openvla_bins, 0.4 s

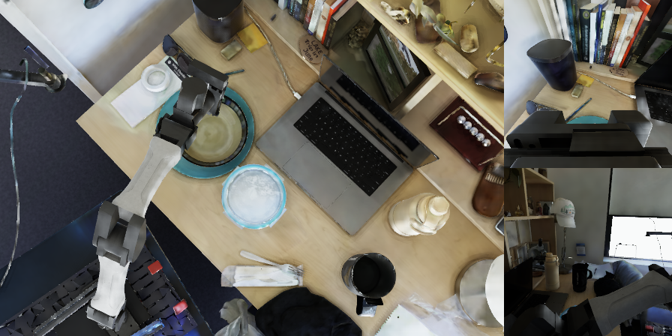R -90 -197 1397, 40 -62 68, 88 47 -8, 25. Camera 1454, 0 -16 -99

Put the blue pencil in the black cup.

133 119 139 128 128 128 89
